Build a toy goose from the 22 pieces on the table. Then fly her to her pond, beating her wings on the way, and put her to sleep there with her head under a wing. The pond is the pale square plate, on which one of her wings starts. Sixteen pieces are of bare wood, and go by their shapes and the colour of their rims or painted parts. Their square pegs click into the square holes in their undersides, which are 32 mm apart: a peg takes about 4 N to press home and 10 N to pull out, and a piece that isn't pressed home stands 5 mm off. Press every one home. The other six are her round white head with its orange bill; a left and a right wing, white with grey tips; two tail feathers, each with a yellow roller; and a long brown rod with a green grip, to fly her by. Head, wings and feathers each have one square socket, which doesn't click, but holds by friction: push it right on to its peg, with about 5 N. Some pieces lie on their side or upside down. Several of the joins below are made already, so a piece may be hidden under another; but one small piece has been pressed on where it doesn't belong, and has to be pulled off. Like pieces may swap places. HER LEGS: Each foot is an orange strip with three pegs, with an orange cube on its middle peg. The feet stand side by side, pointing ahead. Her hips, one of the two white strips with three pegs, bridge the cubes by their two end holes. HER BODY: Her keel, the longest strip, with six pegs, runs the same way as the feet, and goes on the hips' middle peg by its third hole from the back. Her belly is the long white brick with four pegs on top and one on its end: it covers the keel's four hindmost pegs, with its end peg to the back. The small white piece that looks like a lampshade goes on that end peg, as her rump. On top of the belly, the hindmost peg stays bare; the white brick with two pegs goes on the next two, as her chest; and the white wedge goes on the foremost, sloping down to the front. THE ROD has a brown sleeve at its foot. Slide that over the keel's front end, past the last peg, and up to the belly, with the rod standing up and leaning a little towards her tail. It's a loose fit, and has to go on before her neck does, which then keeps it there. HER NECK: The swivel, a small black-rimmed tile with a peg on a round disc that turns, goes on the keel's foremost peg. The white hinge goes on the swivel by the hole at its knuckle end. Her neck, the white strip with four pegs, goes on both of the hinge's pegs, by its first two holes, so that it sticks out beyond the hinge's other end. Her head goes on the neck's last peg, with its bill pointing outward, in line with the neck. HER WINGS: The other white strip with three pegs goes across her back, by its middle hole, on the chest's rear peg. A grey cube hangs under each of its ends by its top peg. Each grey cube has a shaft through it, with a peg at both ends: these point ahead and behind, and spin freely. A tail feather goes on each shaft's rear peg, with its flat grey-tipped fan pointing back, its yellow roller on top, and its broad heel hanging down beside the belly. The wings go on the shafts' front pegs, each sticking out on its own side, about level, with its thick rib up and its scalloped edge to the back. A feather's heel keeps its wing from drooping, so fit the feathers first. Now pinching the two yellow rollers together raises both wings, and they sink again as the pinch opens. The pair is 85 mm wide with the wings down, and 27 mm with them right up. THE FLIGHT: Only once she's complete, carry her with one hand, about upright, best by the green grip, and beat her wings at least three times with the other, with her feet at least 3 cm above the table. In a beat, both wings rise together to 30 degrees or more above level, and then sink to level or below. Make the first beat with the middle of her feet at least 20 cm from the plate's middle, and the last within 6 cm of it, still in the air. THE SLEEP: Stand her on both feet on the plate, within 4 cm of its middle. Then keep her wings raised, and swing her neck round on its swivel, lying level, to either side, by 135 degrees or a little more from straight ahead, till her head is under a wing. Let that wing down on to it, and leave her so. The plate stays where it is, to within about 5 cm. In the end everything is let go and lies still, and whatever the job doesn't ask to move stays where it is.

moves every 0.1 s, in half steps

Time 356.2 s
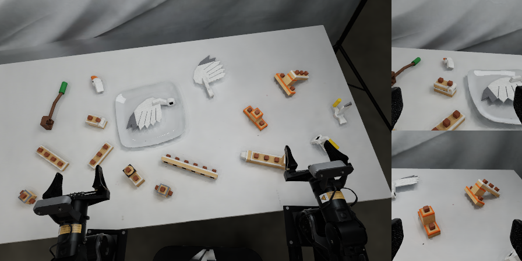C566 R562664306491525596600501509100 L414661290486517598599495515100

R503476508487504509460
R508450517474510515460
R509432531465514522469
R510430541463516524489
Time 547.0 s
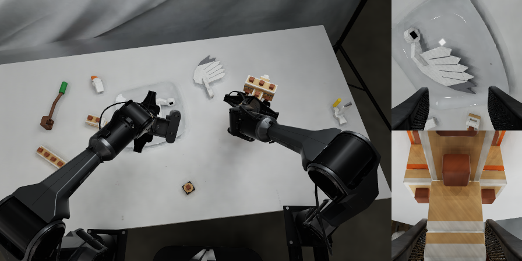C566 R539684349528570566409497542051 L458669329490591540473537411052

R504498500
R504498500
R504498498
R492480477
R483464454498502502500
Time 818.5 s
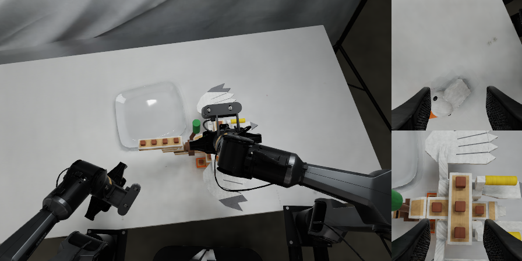C566 R505655311497587549600500507049 L430690280489599500452495413049

L495508493492544519500
L495508493492544519500
L493508493492544519500
L493508493490546521500
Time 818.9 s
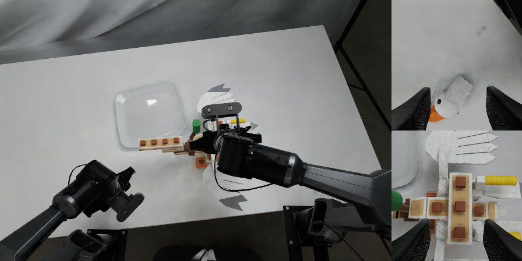C566 R505655311497587549600500507049 L431691280479598501433487427049

L491510493490546521500
L491510493490546521500
L490508495492544521500
L488508495491544523500
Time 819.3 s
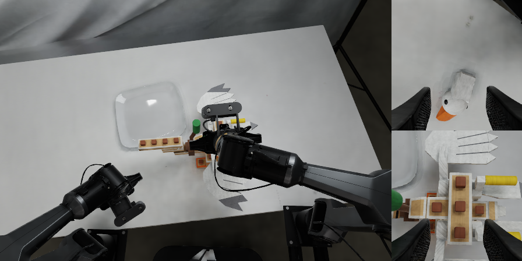C566 R505655311497587549600499507049 L431692280470595505419478446049

L488508495491544523500
L487508495489546525500
L488506497489546525500
L488506499491546525500
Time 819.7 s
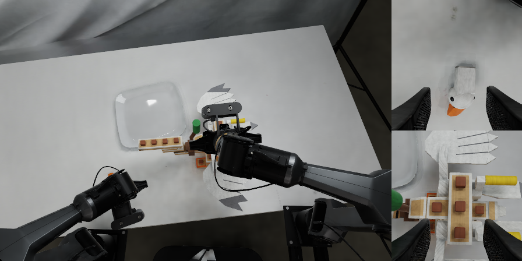C566 R505655311497587549600499507049 L431692280462592511411467468049

L490504499491544525500
L492504501493544525500
L492504503493544525500
L491506505493542523500
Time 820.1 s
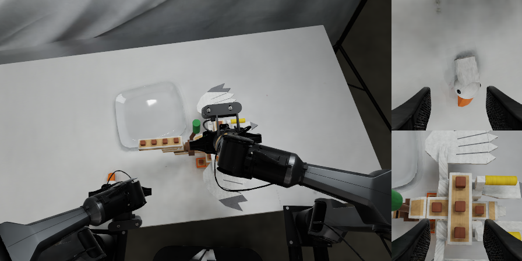C566 R505655311497587549600499507049 L432692281456587520410457490049

L490506501494528517500
L488506497495516512500
L488506495495508508500
L487506495495504508500
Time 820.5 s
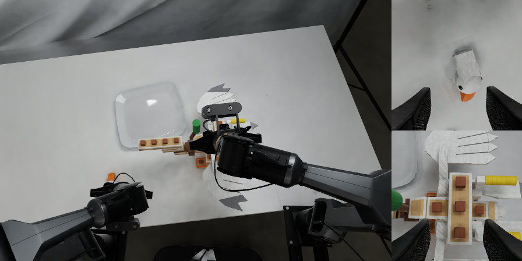C566 R505655311497587549600499507049 L432693282454586523412453497049

L488506495495504508500
L489506493495502506500
L490504495
L494502497
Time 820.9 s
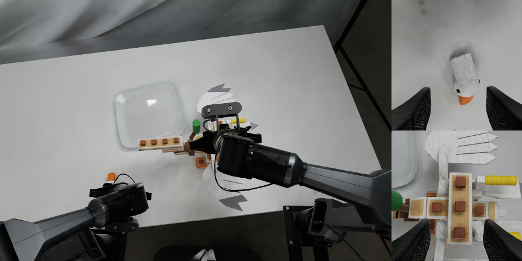C566 R505655311497587549600499507049 L431693281453585522413451499049

L496502498
hold
hold
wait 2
R504500502500502502500 L498498502502484498500
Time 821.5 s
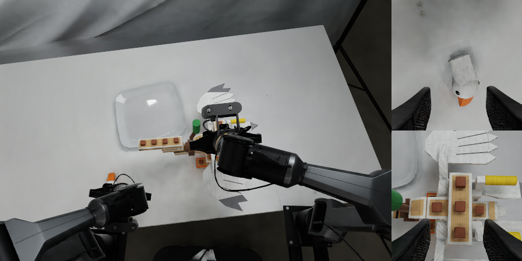C566 R505655311497587549600499507049 L431694281452585522413451500049

R510498503 L496496504502466498500
R508498503 L495496506502454496500
R506496503 L499494506505448494500
R504492502 L499498506505450494500
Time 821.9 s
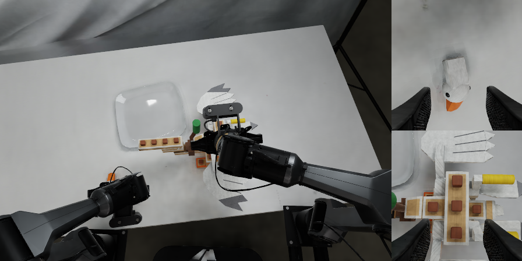C566 R506656311499587549600498506049 L429693282448585512415451481049

R502492502 L499500506504450496500
R502492502 L502500504502466496500
R502492500 L506498503502480496500
R500494500 L508498501502490496500
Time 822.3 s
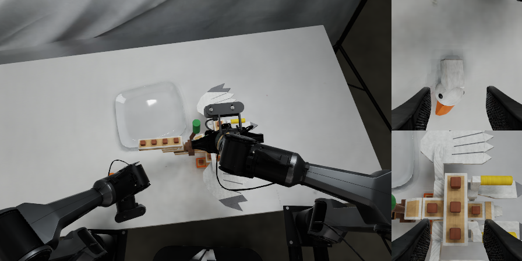C566 R507655311498587549600499505049 L428694283447585504419451467049

L508498503502494496500
L508498503502496496500
L508498503
L508498503
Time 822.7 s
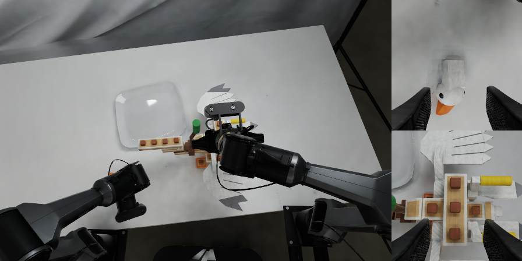C566 R507655311498587549600499505049 L428694283448585504419452466049

L506498501
hold
hold
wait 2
R494500497 L500496502507486495500
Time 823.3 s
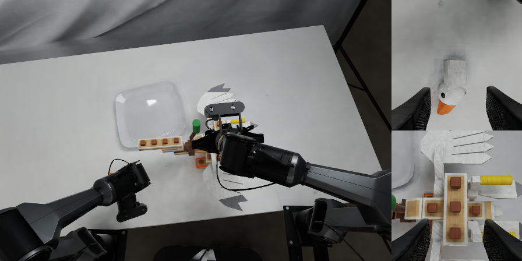C566 R507655311498587549600500505049 L429694283448585504420453464049

R490500495500498500500 L500492502515474490500
R490500495 L500488504522464484500
R494500497 L502486504524460482500
R494502497 L502488504524458482500
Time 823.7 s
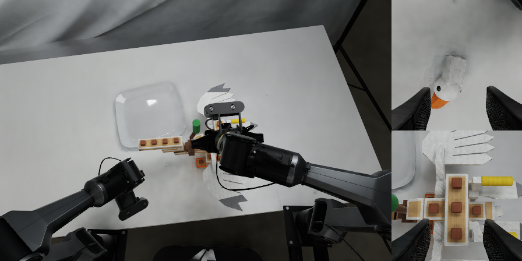C566 R506655311497587549600500505049 L428691283453588503426463445049

R496502498 L504488504524458482500
R496502498 L503488506524458482500
R498504498 L503488508524458482500
R498504498 L505488509522458482500
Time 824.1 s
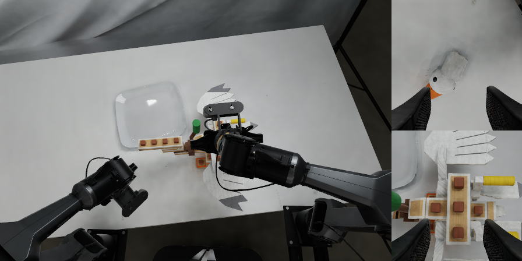C566 R506655311497587549600500506049 L427689284460591503439476424049

L505486511524458482500
L507486511524458482500
L505484511524458480500
L505486513524458480500
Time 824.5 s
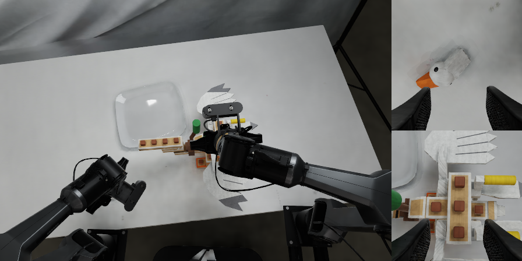C566 R506655311497587549600500506049 L427687284466594504458489410049

L505486513524456480500
L505486513522456482500
L505488513522456482500
L505488513520456482500
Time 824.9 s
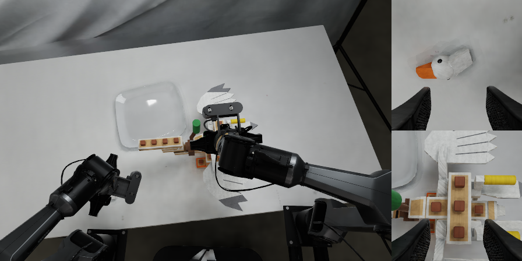C566 R506655311497587549600500506049 L426684285472596506482500402049

L504490515520454484500
L504490515520454484500
L502492514518454484500
L502492514518454486500
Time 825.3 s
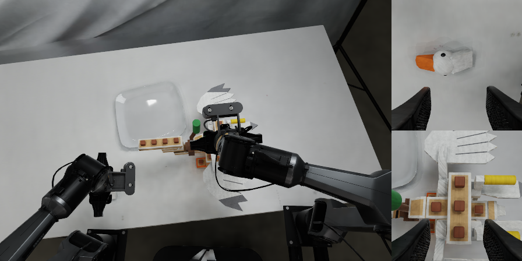C566 R506655311497587549600500506049 L425683285476597505508507401049

L502494514516452486500
L502496514514452485500
L502498514513452487500
L502500514511452487500
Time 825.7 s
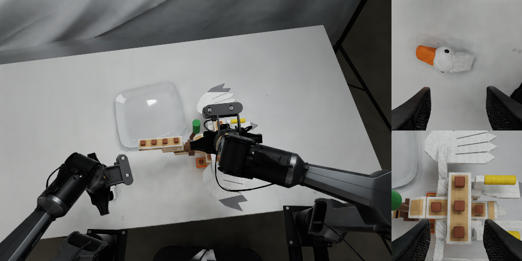C566 R506655311497587549600500506049 L424683285480598503535510407049

L500502514511452489500
L500504514509450489500
L500506514507450491500
L500510514503450490500
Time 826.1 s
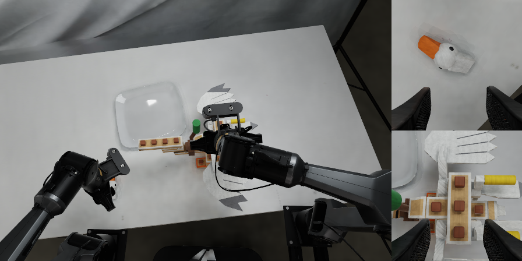C566 R506655311497587549600500506049 L423684285484599500560510420049

L499514512501450492500
L499516512501450492500
L499518512499452494500
L499518512499452494500
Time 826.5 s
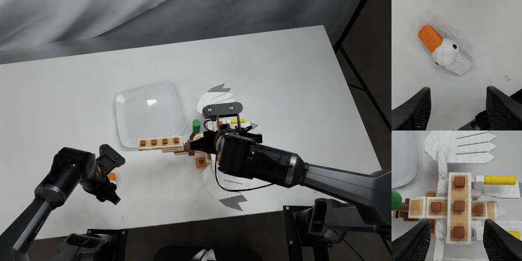C566 R506655311497587549600500506049 L421686284488599493580506440049

L497520512498452496500
L497520512496450496500
L497520512496450496500
L497520512496450496500
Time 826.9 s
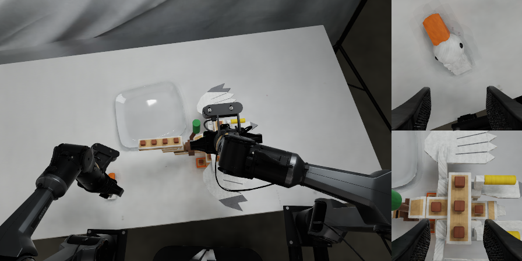C566 R506655311497587549600500506049 L420689284492599486593502464049

L497520510496450498500
L497520510496450498500
L497520510496452500500
L499514512498466500500
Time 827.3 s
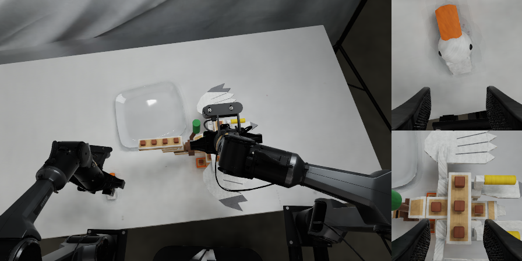C566 R506655311497587549600500506049 L420692283497598479599501489049

L499516512500472500500
L499516510500472500500
L497518508498472500500
L499514508500480500500
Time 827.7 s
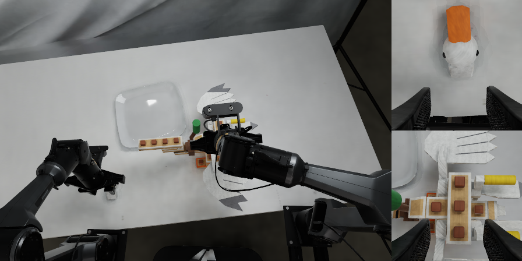C566 R506655311497587549600500506049 L419693283500597477600501504049

L499510508502490500500
L499506510
L499506510
L499506510
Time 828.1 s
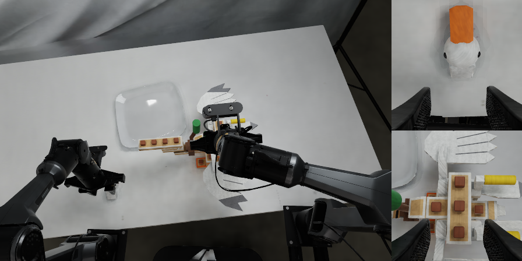C566 R506655311497587549600500506049 L419694283501597476600501506049

L501506510
L501504508
L500502504
hold
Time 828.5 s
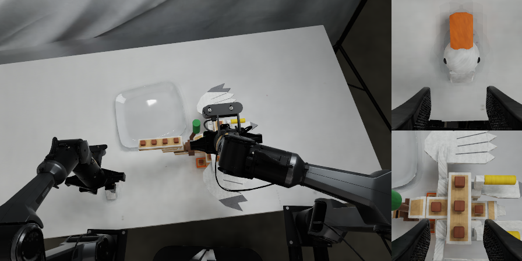C566 R506655311497587549600500506049 L419694284501598478600501507049

hold
hold
R503516512500502500488 L505516494502496502490
R506530521500504498488 L507530491506494505490
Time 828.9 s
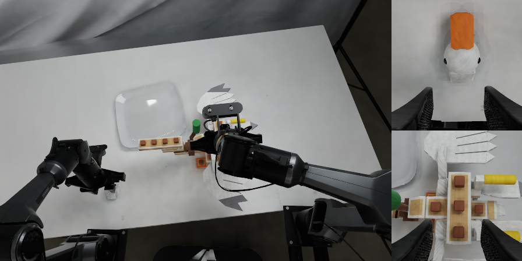C566 R506656311498587549600499506041 L419695284501598479600501509043

R504528519500502498493 L507530491504494504494
R502530522 L505532490
R497526524 L503532490
R497526524 L501534486500500502500
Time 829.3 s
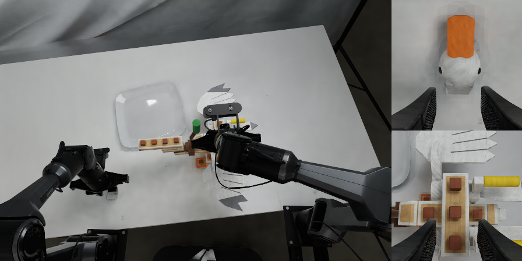C566 R506661314499587548600498505038 L420700283500598481599502511039

R498518518 L501524488
R498516516 L501520490
R499516514 L501518490
R499518514 L500520486
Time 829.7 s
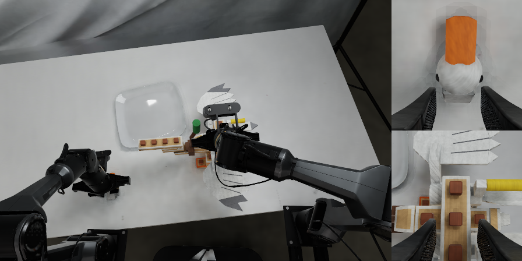C566 R506664315499587549600498505038 L420703283500598482599502512039

R499518514 L500520486
R500516516 L499520488
R500514514 L499518488
R501508512 L499512490
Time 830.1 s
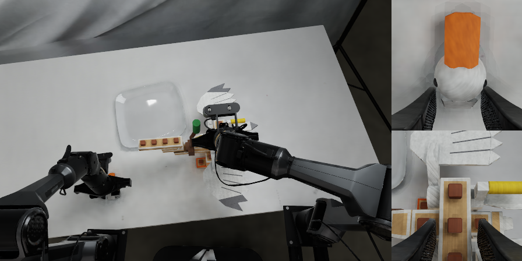C566 R506666316499587549600498505038 L420706282500598482599502512039

R499504508 L499506490
R499502506 L499504490
R499502506 L499504490
R499502506 L499504490
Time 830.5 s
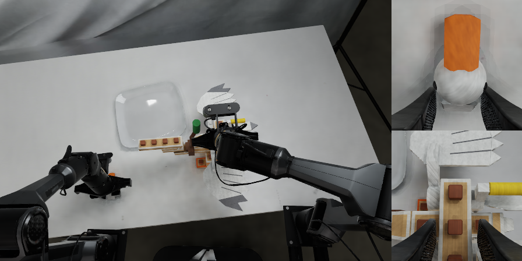C566 R506666317499587549600499505038 L420706282500598482599502512039

R499502506 L499502490
R500500504500502500462 L499502492498504500461
R500500502500502500462 L500500496498502500461
R500500500500500500476 L500500498500502500475
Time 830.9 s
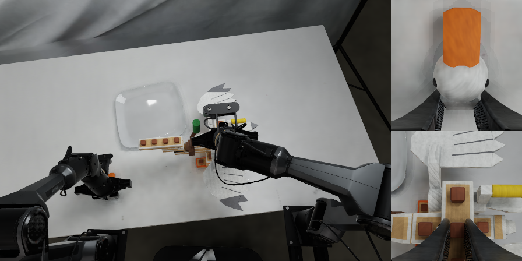C566 R506667317499587549600499505013 L420707281500598481599502512026

R502498500500500500487 L500500498500502500475
R502498500500500500487 L500500498500502500475
R502498500500500500487
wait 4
L500490502500494500490
L500478502500490500490
L502480504500474500490
L503484508500460500490
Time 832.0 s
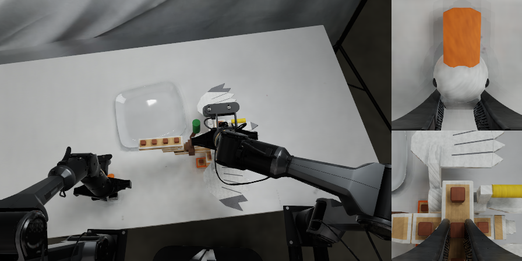C566 R506667317498587549600499505013 L420706280500598480599503516026

L506488517502450498490
L506490523504446498490
L505490525504446498490
L505490525502446498490
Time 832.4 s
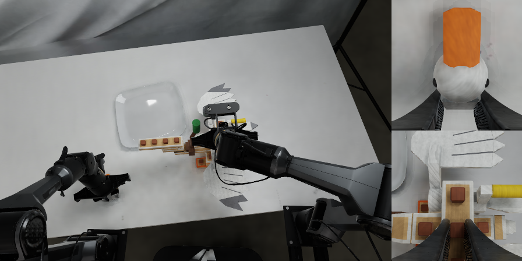C566 R506667317498587549600499505013 L421705281505598481591503540026

L505490525502446498490
L505492525502444498490
L506494523502444500490
L505494525502444500490
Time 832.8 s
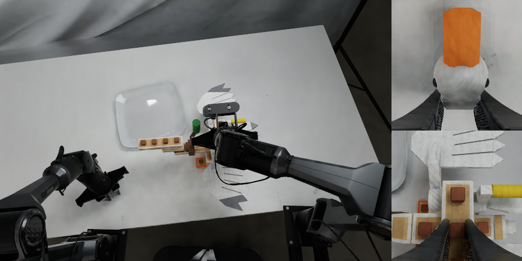C566 R506667317498587549600499505013 L422705282510598483577504563026

L505494527504446500490
L505494529504446498490
L503494528506446499490
L503494528504444498490
